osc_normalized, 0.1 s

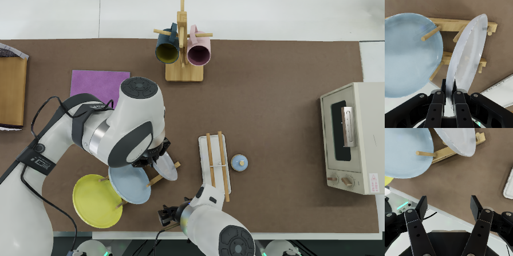R 283 29 172, 1 37 -93, 24 -90 -36, 70. L 415 104 176, -46 8 -89, 53 -78 -34, 11. Camera 450 -19 875, 11 -1 -99, 0 -100 1

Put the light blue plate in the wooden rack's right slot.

[0.000, 0.000, 0.000, 0.000, 0.000, 0.000, -0.60, -0.004, 0.006, 0.080, 0.002, 0.005, -0.001, 1.00]
